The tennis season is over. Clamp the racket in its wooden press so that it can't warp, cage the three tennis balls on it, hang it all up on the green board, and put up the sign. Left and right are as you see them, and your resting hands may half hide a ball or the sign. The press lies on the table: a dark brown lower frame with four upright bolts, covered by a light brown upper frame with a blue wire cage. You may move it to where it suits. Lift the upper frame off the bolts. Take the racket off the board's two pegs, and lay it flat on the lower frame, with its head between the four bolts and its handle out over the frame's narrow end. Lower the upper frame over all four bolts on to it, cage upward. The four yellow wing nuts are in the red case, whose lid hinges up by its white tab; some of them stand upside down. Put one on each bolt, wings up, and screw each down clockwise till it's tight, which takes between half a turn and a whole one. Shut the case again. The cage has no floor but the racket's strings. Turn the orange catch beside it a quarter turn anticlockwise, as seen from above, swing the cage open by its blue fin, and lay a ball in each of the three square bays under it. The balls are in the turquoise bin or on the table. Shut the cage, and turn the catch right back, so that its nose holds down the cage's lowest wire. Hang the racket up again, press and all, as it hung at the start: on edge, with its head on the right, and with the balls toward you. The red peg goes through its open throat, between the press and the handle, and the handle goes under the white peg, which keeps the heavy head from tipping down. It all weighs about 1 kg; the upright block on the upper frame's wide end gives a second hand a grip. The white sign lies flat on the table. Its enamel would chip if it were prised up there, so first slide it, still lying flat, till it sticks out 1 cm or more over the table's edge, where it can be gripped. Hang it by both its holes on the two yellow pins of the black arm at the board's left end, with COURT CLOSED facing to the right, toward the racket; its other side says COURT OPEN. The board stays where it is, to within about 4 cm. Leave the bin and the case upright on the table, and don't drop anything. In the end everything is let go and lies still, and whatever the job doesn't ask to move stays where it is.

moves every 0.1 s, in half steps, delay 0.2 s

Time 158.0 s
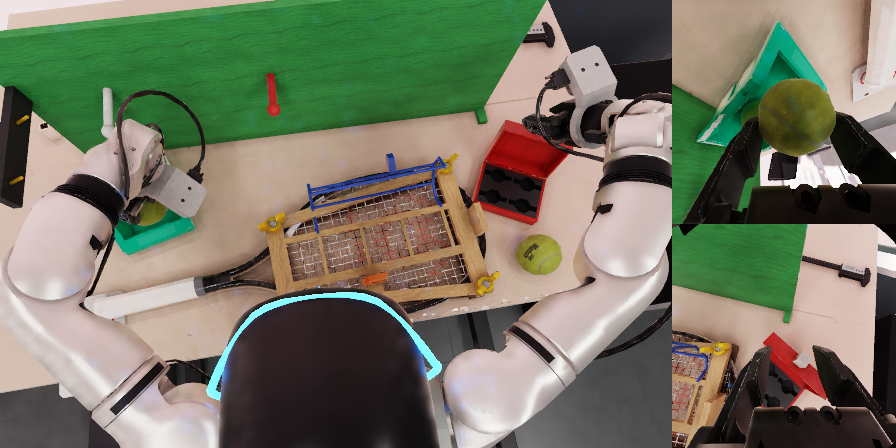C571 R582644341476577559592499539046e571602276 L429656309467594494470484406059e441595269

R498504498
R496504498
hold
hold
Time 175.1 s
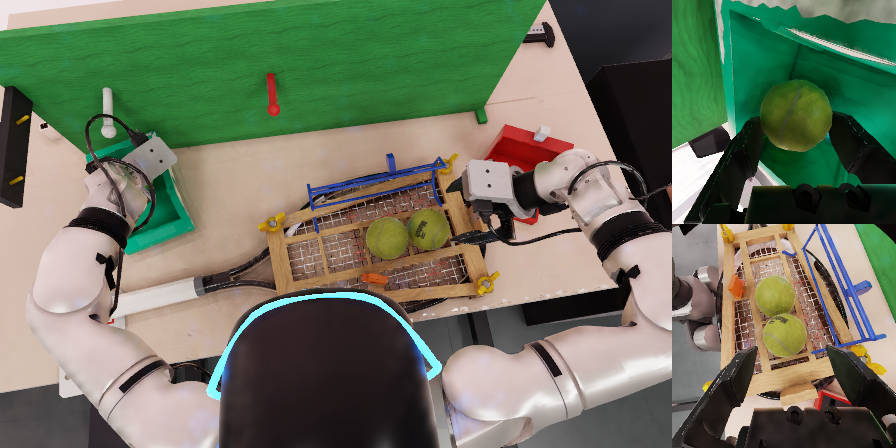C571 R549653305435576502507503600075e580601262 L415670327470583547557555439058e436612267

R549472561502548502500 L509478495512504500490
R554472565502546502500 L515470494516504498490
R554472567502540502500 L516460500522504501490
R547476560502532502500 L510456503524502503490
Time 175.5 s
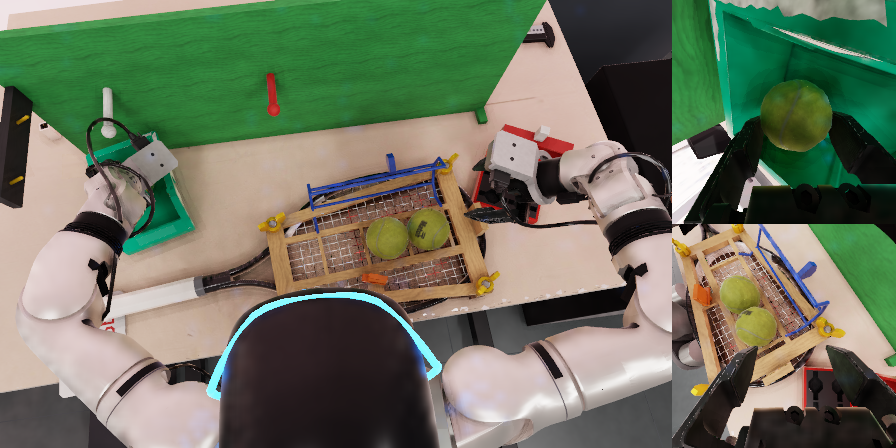C571 R558650316439577521536502593075e579601263 L417669323472583548557555438058e433611264

R551476559502532502500 L511448507528502503490
R555474559502536502500 L515444506530504504490
R552478553502532502500 L515448506528504503490
R549482546500536500500 L520442502530504504490
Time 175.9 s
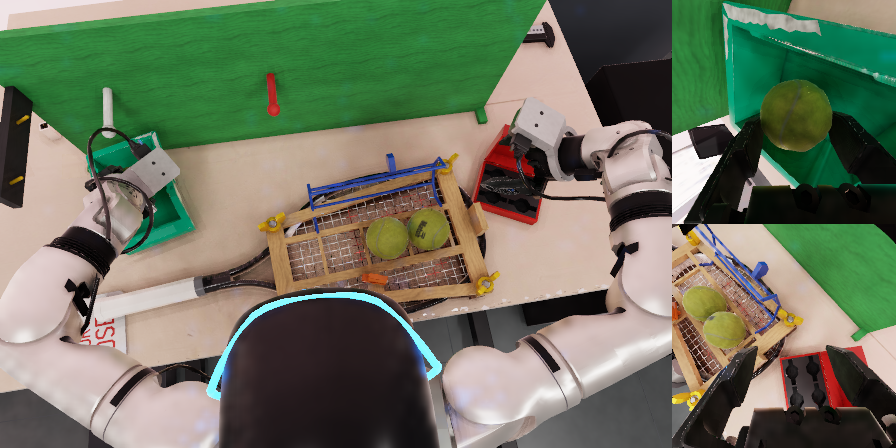C571 R565647325444577531550502586075e577602268 L419665322473579555555560442058e430608259

R545486542500542500500 L524436501534504502490
R538488535500542500500 L541432491525508495490
R529494528500540500500 L558434487516514486490
R520494521502532500500 L560438487510514483490
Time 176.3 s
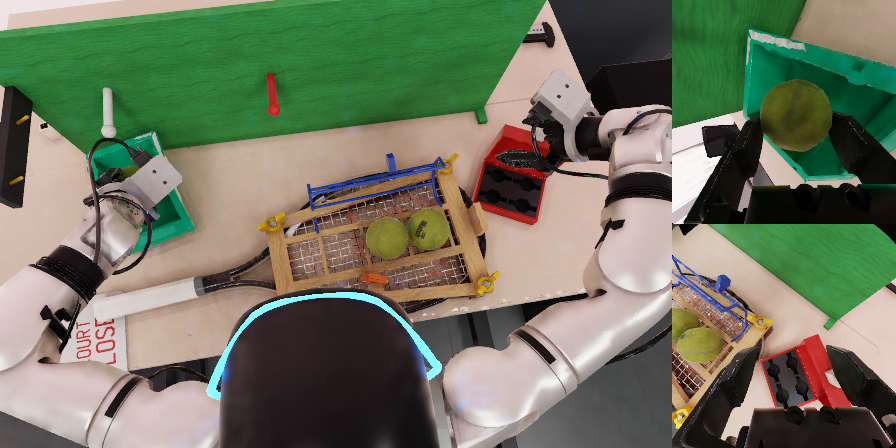C571 R572645333452577543568502573075e574604272 L424659318476573564555565447058e428605253

R512494518502530502500 L564444486506516481490
R510492517502530502500 L570448485504516480490
R508492517502530502500 L573450483504518480490
R508494515502530502500 L575458483502518480490
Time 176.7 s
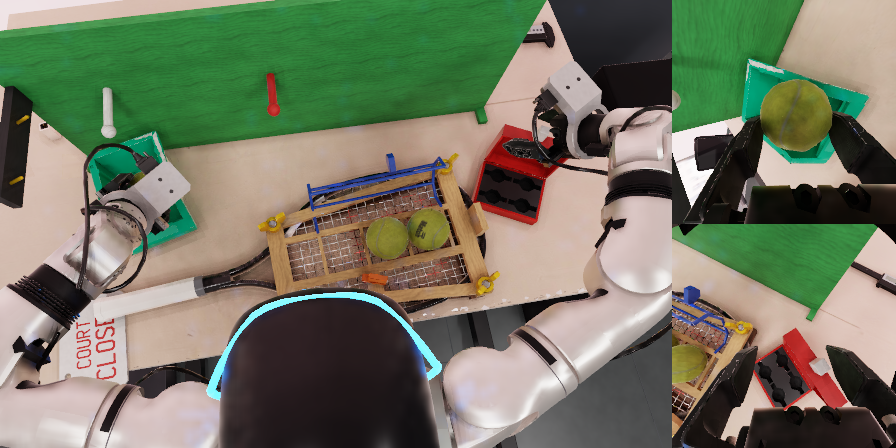C571 R576645336463578551581501559075e574603272 L435653313491576564557557441058e427601248

R506494513502530502500 L575464483502518480490
R504494513504530502500e505506495 L576468485501518480490
R501492510501520504500e504506497 L578474486501516480490
R497490508502508502500 L578480490501516480490
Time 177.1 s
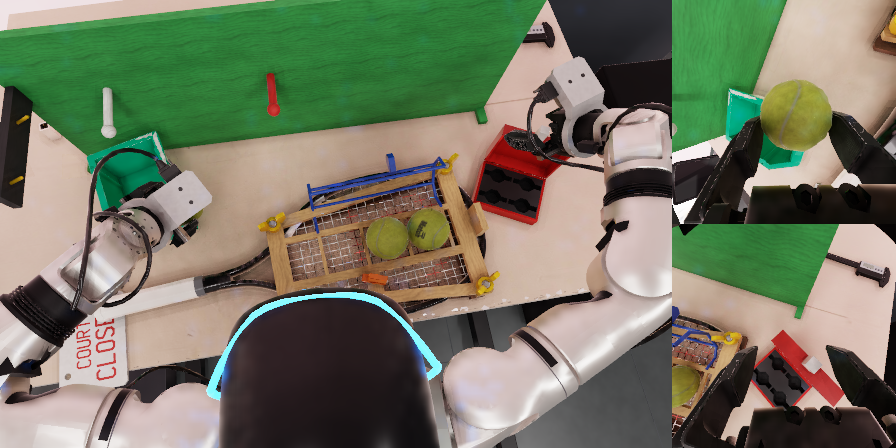C571 R578646338473578557590500543075e575602271 L449650307509580559556544430058e427599246

R501486508 L580484490501516480490
R500492504 L548482500506510487490e501512510
R498494504 L552484503506508487490e500516516
R498494502 L560488504504510486490
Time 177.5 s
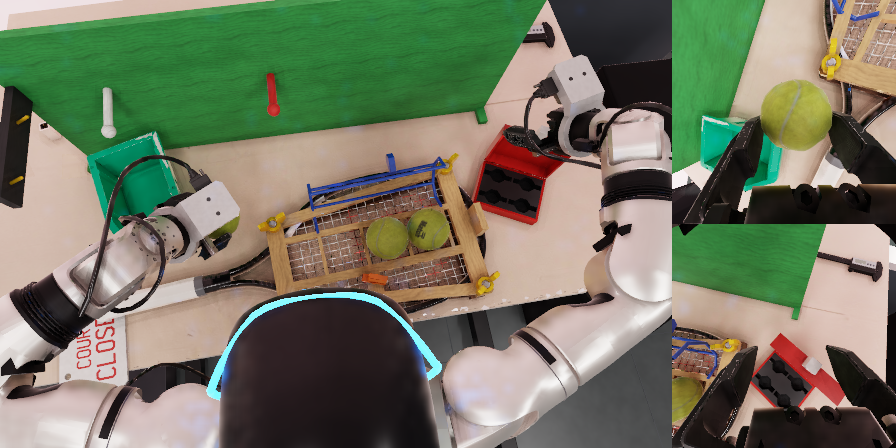C571 R578646338474577558592501539075e575603271 L463651302525582551554532422058e427600249

R498494502 L578484502504514480490
R498496502 L548488504504508486490
L550490506504506486490
L560494504502508484490
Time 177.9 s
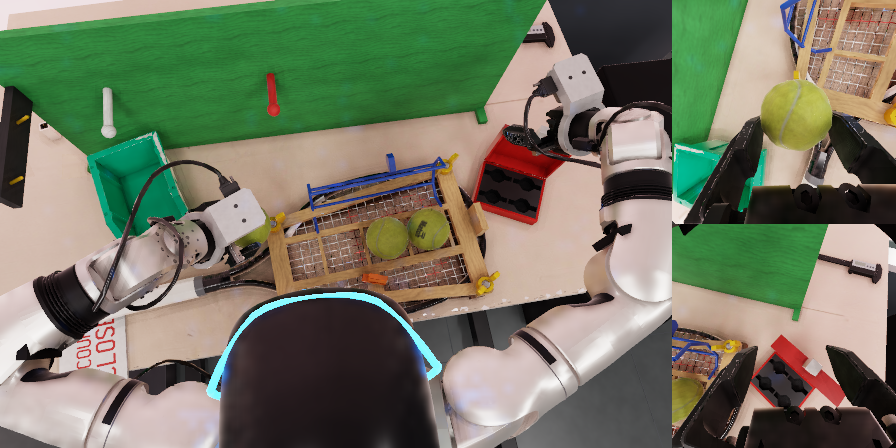C571 R577645339474577558592501540075e575603271 L474652299537582544549523416058e428603253

L576498502501512480490
L547492508504504484490
L549492508504504484490
L558496507502506482490
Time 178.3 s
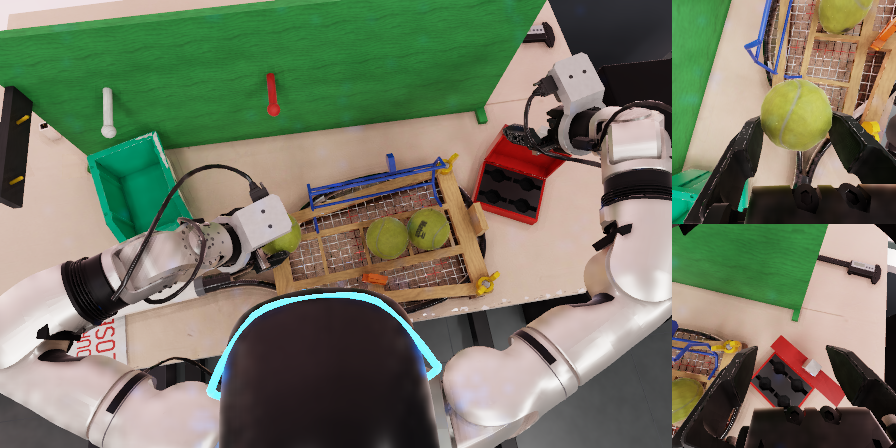C571 R577645339474577558592501540075e575603271 L486654296549579536544513411058e431607259

L570498503501510480490
L549496508502504484490
L541492511504502486490
L537492513504500486490
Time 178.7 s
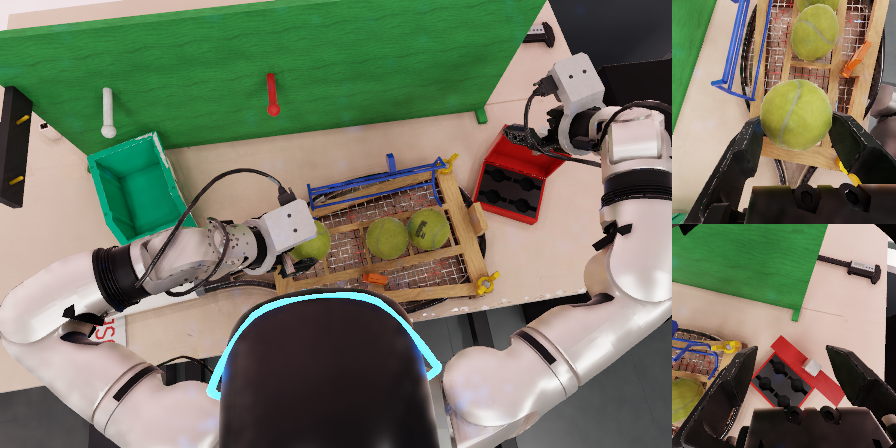C571 R577645339474577558592501539075e575603271 L497655294559576529538506408058e433610264

L539490513504500486490
L531490514505500489490
L524488515507500491490
L518488514507498493490
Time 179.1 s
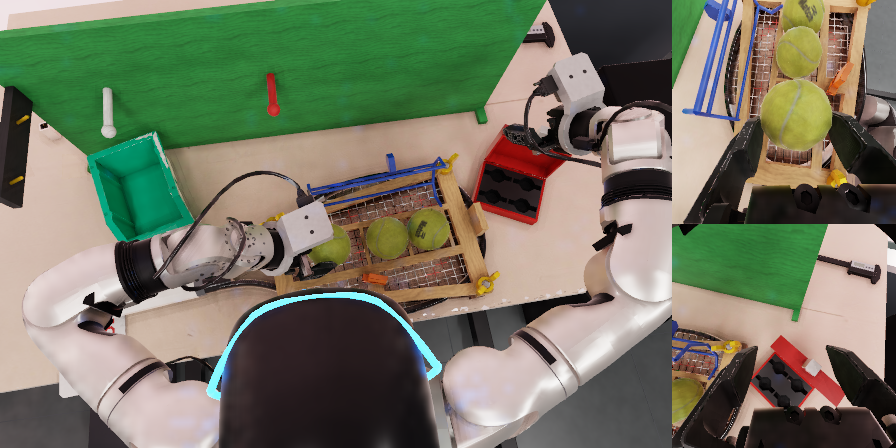C571 R577645339474577558592501539075e575603271 L504656293565572524535499406058e436613267

L516488516509498493490e507516505
L516490516507498493490e507516505
L516486520509496493490
L515482522511496495490
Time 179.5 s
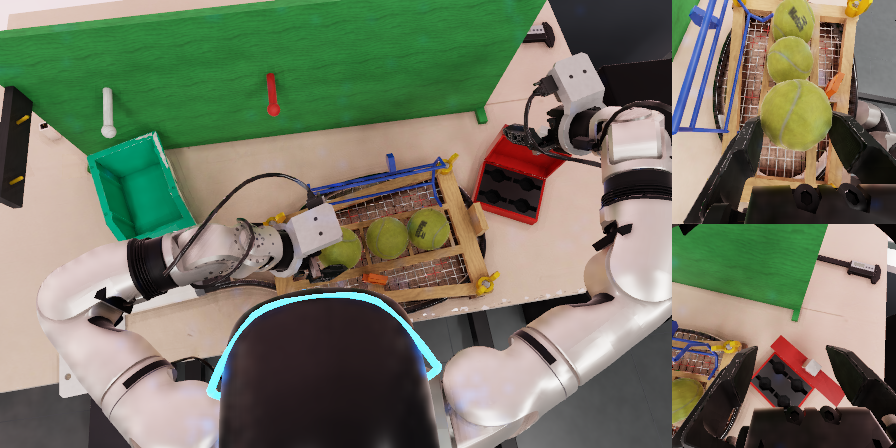C571 R577645339474577558592501539075e575603271 L507657292568570520532496405058e437616268

L510484519511496495490
L503484521510496497490
L501484520510494497490
L499484520510494497490
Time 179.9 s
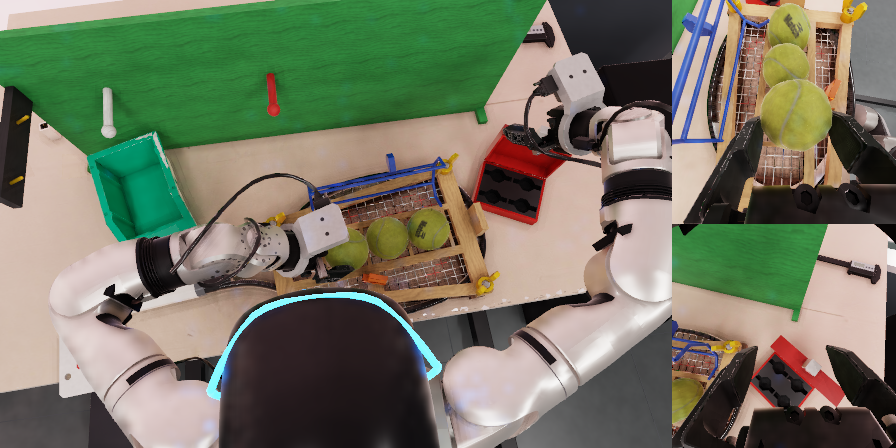C571 R577645339474577558592501539075e575603271 L509657292569569520532496405058e438617269

L501484520510494497490
L502484518510496497490
L500486516508496499490
L501490510506498499490
L499494506
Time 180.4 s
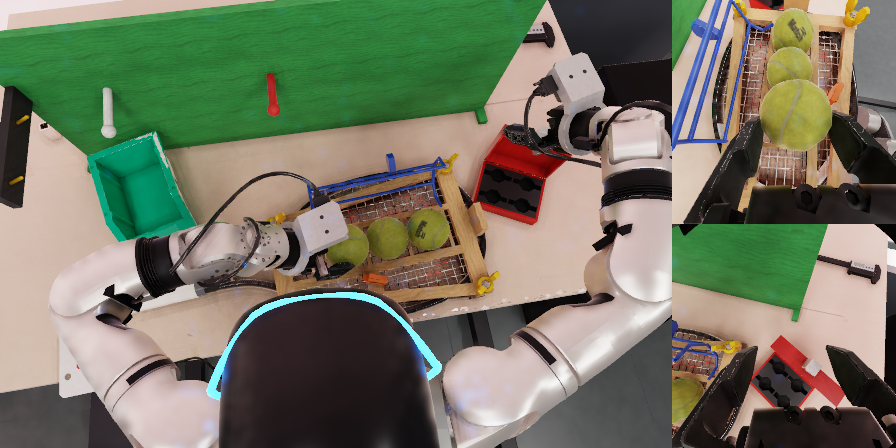C571 R577645339474577558592501539075e575603271 L509656293569568523533498406058e438617269

L500496502
hold
hold
hold
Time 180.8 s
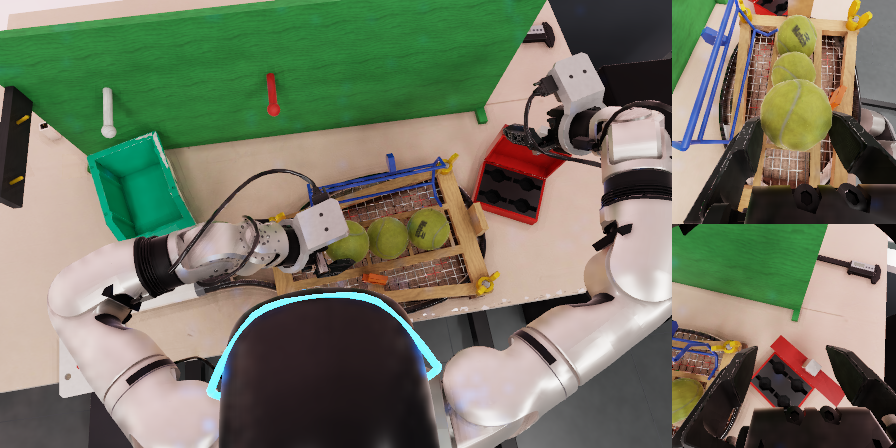C571 R578645339475577558592501539075e575604271 L509655294570567525534500406058e438618268

hold
R500516498 L498520502
R499532496 L494542501
R496538498 L494554501
R494530503 L498554500
R496518503 L502536498
R496514503 L500524498
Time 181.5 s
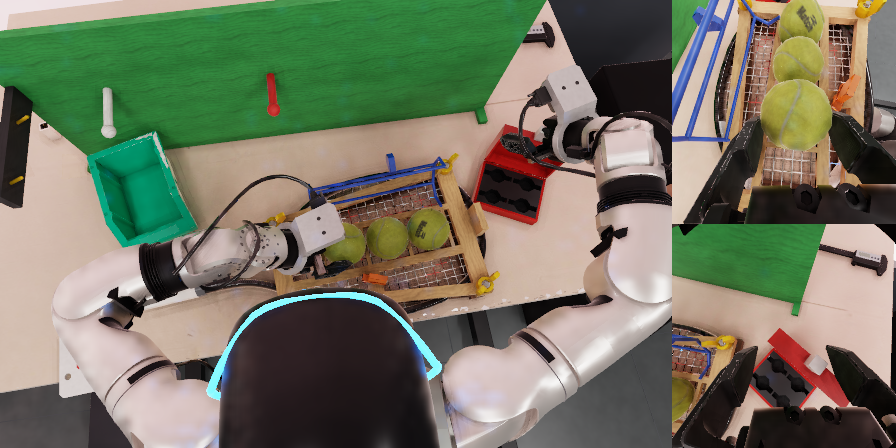C571 R578651338476578558592500539075e576605271 L508662295569567525534500406058e438620267

R496506501 L500512496
R498504502 L501508494
R495498493 L503508494498502500519
R492494487 L503506494498502500519
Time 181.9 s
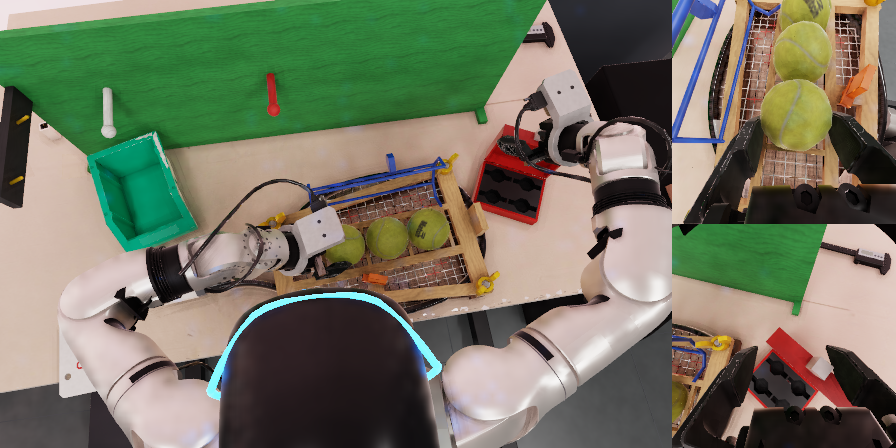C571 R578652338475577558592500539075e576606270 L508664295569567526534501406058e438622267

R488494480 L501506494498502500512
R486494480 L499506494
R486494480 L500504496
R486494480
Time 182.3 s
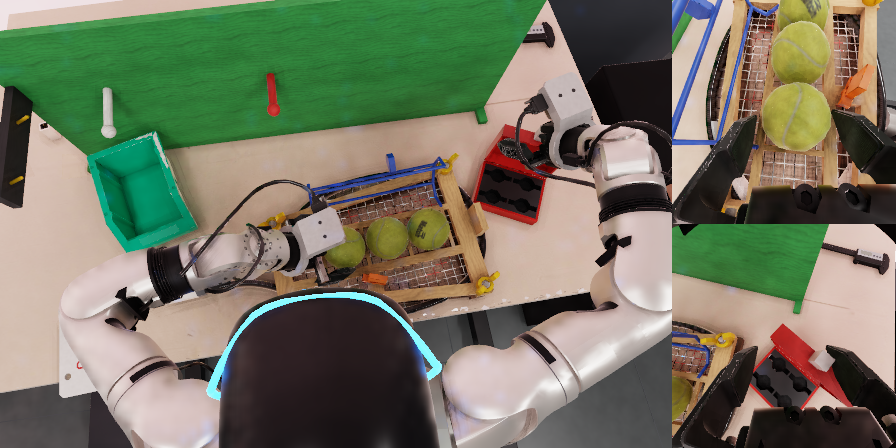C571 R577651335476577559592499539075e578604267 L508664295570567525534500406076e438622267

R484496480 L491474495
R484496480 L479446491
R485498478 L464438485500502502495
R485498478 L454446482498504504495
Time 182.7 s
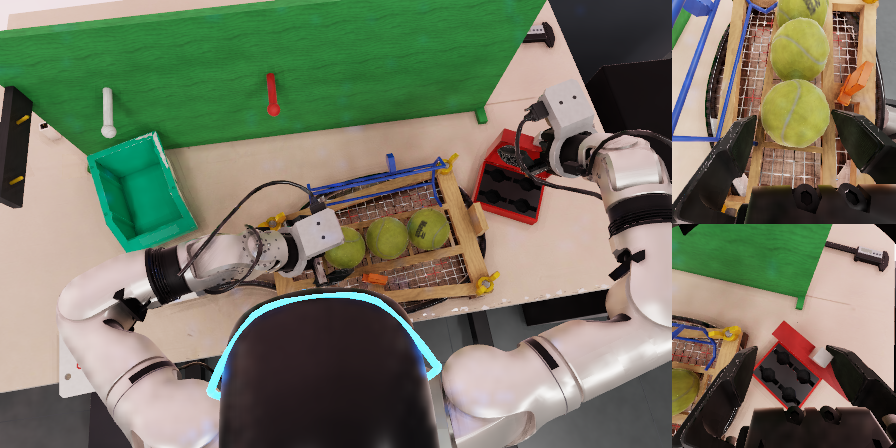C571 R576650332476577559592499539075e579602264 L506661294569568526534501406076e436619265

R484500480501498504495 L440476480497506508488
R486502484501500504495 L434498482497508510491
R488502486 L428512483497508512495
R489502491 L449510490499506510500
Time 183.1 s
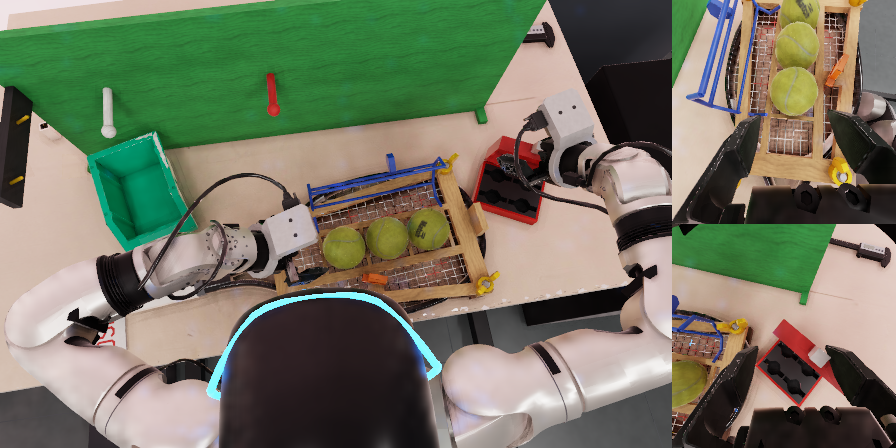C571 R576650328477577559592499538072e580600260 L493656291566572522532500405063e430612259

R489502489500498504494 L449514490497506510494
R490504487500498502494 L439518486497506510494
R490506483 L419522488496504514500
R490506487 L446514493499504510500
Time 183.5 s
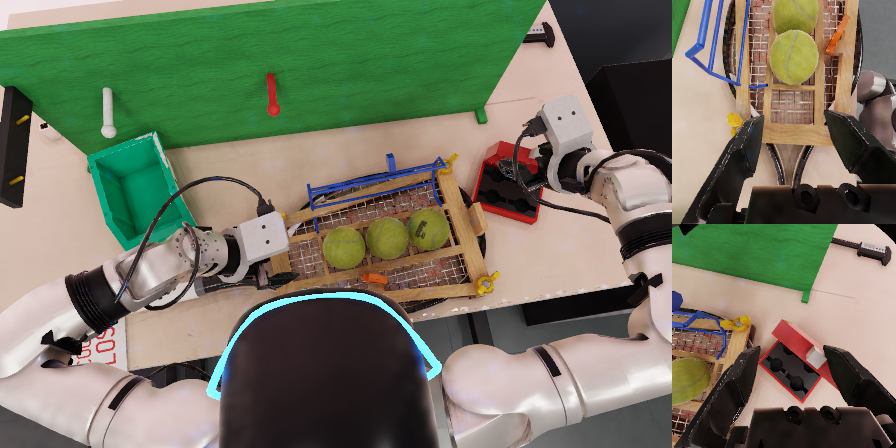C571 R575650327476577559592499539067e581599258 L485658289562576519529500404058e427609253

R492510485500498504494 L446514493499506510495
R494512481500498504494 L435518488497506512495
R493514477 L415522487496504516500
R494510483 L443516491497504510500
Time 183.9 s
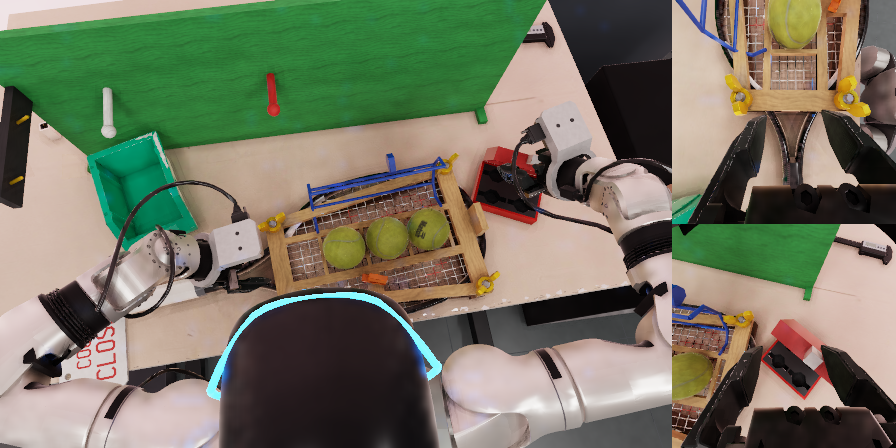C571 R574650324476577560592498539061e581598256 L474661287558580516526500403053e426606247

R496514483498500504492 L443516491497504510500
R500520482498502502493 L433518488497504512500
R501524480 L413522487496504516500
R500518484 L439516490499504512500
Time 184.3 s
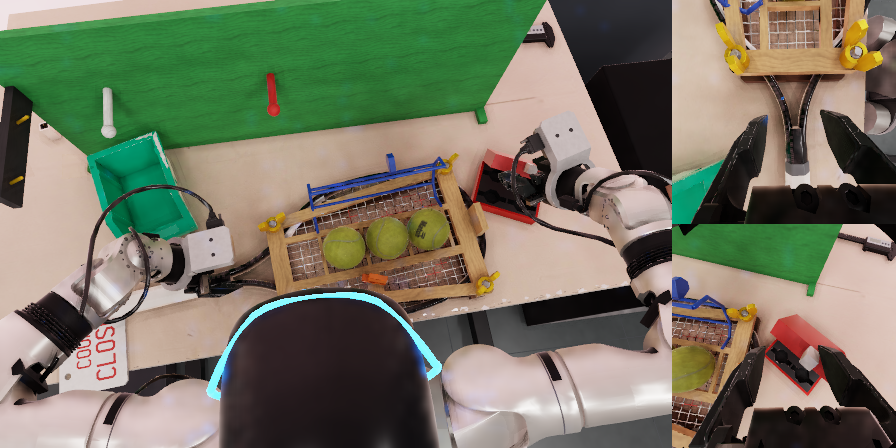C571 R574653321475577559592499540054e582597254 L461664285552585512522500402053e425604242

R504522482498502502493 L466508496499502506500
R507532477498502502493 L488502499
R505540472 L492502499
R503540472 L492502499
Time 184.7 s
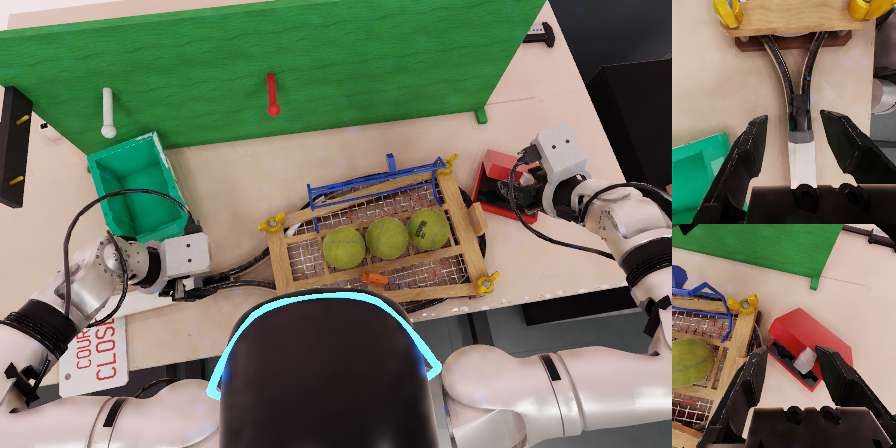C571 R574656319475577559592500540048e582597253 L456666284550586511520501402053e425603241

R502526480 L492502499
R502522484 L494502499
R502522484
R500526482
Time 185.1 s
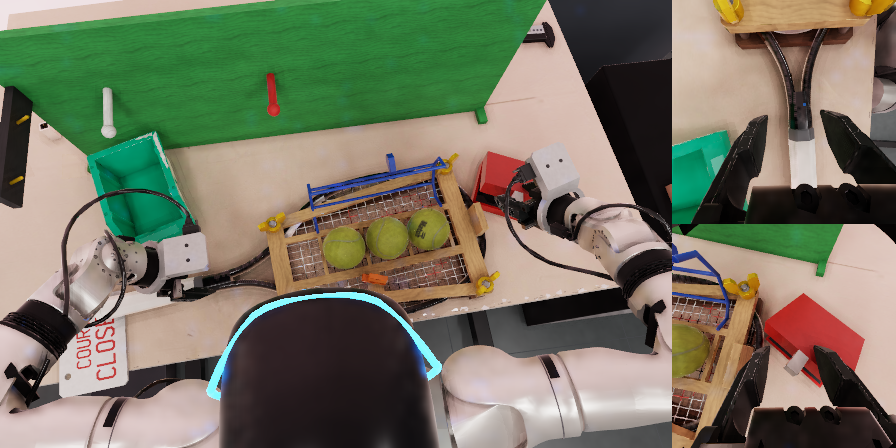C571 R574660316474576559591500540048e582597253 L455666284549586511520500402053e425603241

R500520486
R500518488
R500520488
R500524486
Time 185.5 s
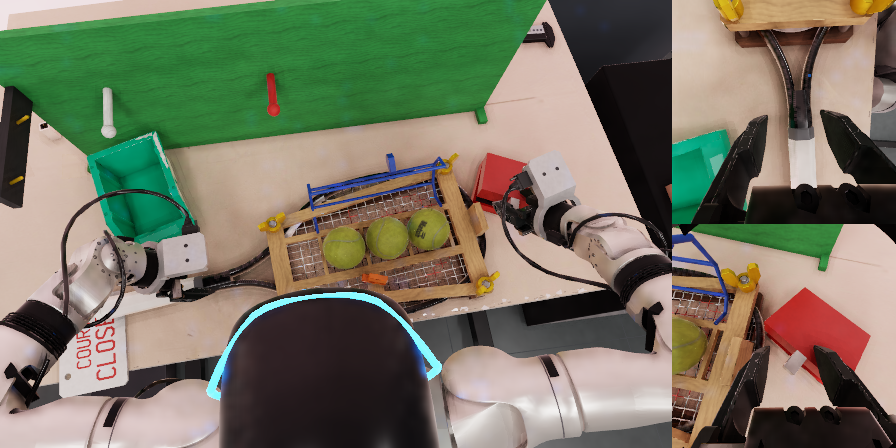C571 R574663314475576560592499540048e582598253 L455666284549586511521500402053e425603241

R500522488
R501520488
R501518490
R501514490
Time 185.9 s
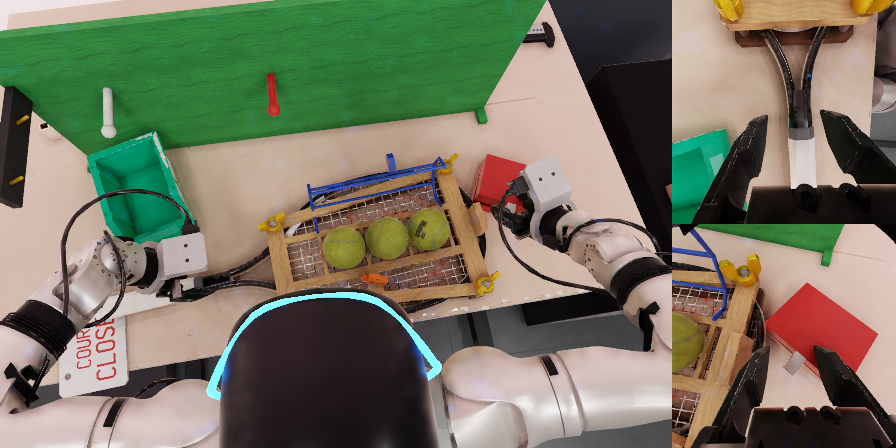C571 R573665313474576560592500540048e582598253 L455666284549586511521500402053e425603241

R503512490
R503510490
R505508493
R505508493
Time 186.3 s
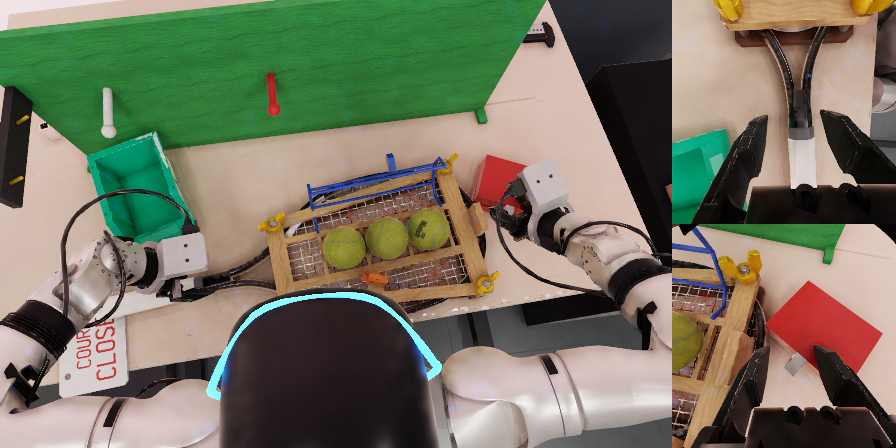C571 R573666313474576560592500540048e582599253 L455666284549586511521500402053e425603241

R503508492
R503508492
R503506494
R502504496
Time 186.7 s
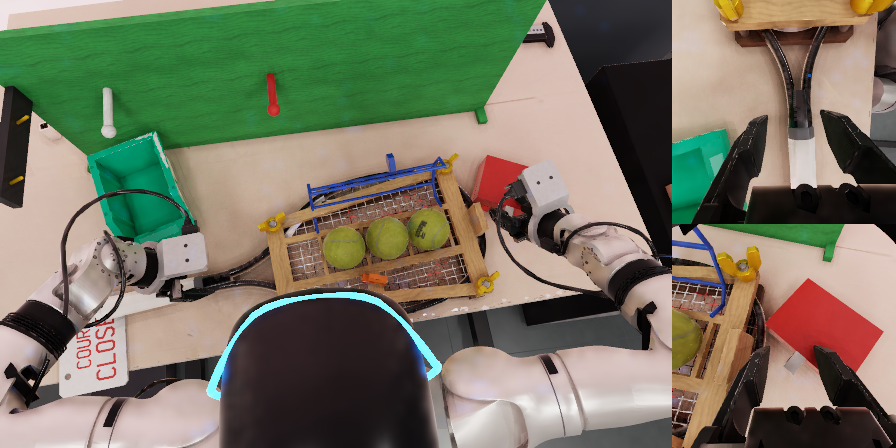C571 R573666313474576559592500540048e582599253 L455666284549586511521500402053e425603241

R500504496
R502504496
R502504496
R500504496
R500504496
R500502498
R500504496
R500502498
R500478498500496498500 L511518493500496500500
R498452500500494498500 L522536489500494500500
R490452503503478492500 L532546490
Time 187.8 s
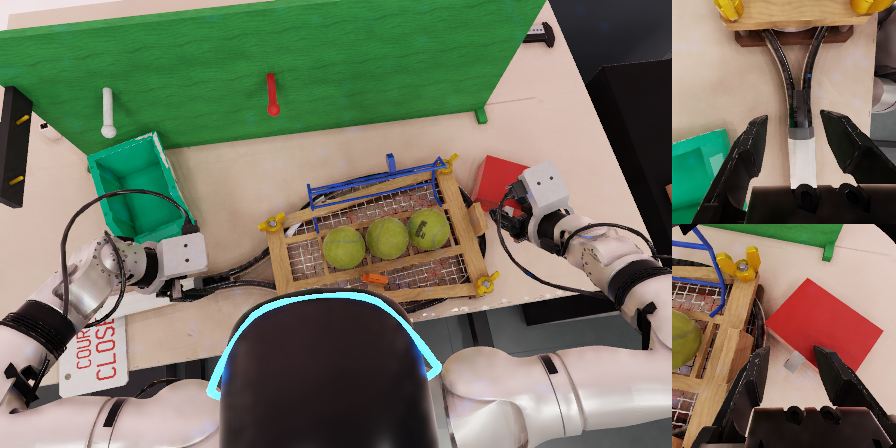C571 R574666311475578558592500539048e582598253 L455668283548587511523500403053e425605241

R478458517510464487500 L532546498
R478472517510456483495 L520532502
R479472520512454481495 L510518501
R477472519514454482495 L504508500
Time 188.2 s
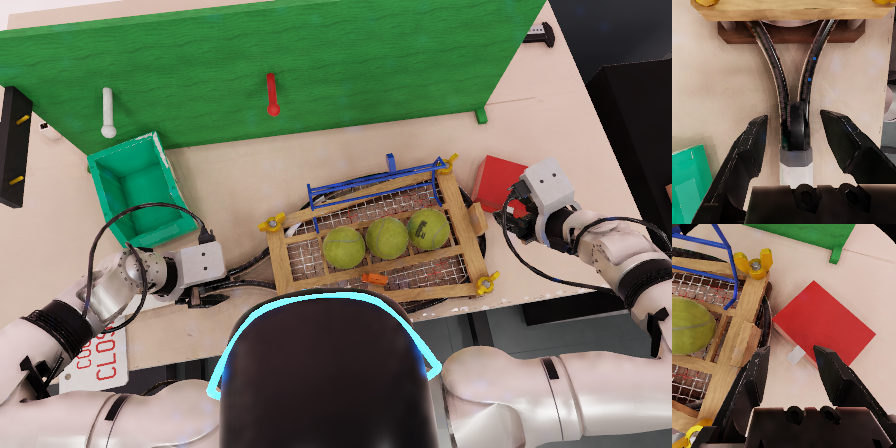C571 R572662311471580553586496552046e582596251 L460674283549586511523500403053e425607243

R475470521514452482500 L504504499
R475470521514452482500 L504502499500500500460
R475470521514452482500 L504502500500500500460
R475468521514452482500 L506500499500500500462
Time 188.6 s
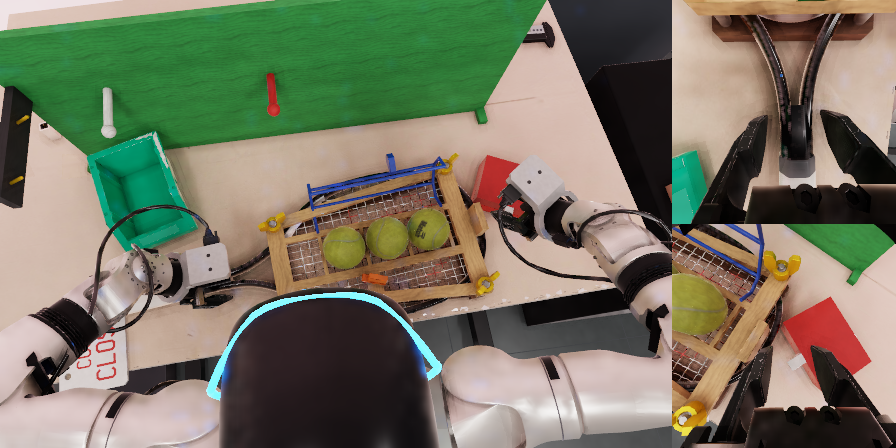C571 R570660311466581547569487572041e582596252 L460675283548587512524500403038e425608244

R473468521514452482500 L506500499500502500471
R473468521514452482495 L506500501500502498471
R473468521514452482495 L504500500500502498471
R473466521514452482500 L504500500
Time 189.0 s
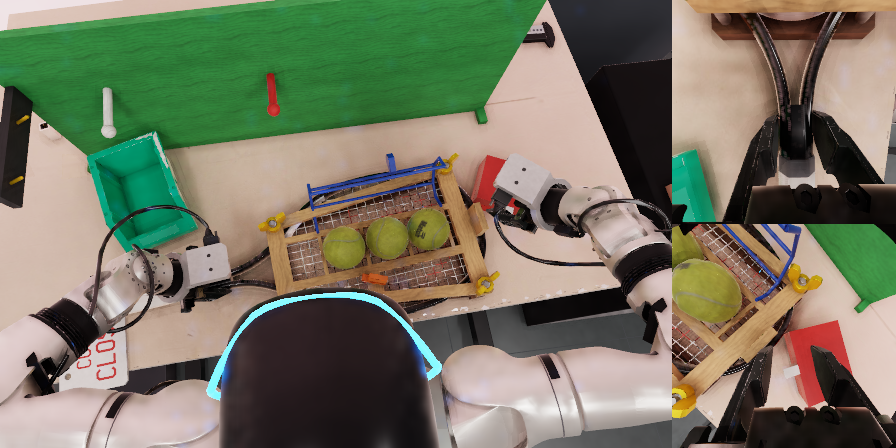C571 R566658313462584540543478588038e582598254 L460675283548587512524500403030e425608244

R473466521514452482500 L504500499
R471466519514452482500 L504500499
R469466518514452482500 L504500500
R469466520515454480495 L504500500
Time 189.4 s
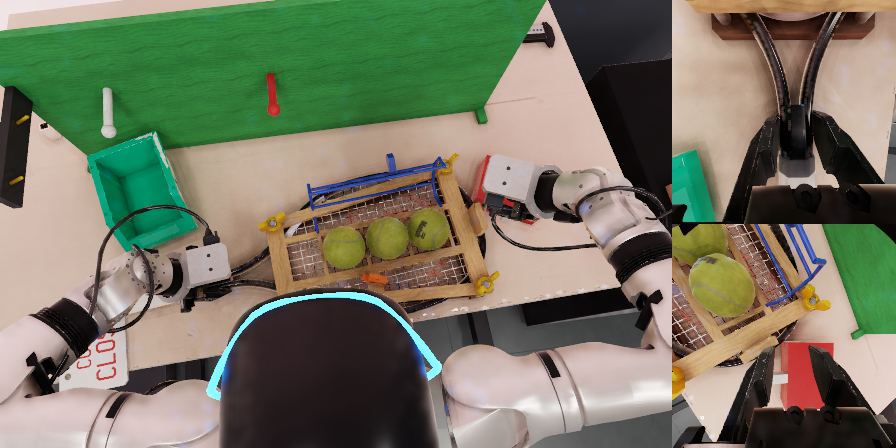C571 R562655314461586532516472595037e581599257 L460675283548587512524500403030e425608244

R469466520513454479495 L504500500
R469466520513454479500 L504500499
R469466518512454481500 L504500499
R469466518514454482500 L504500499
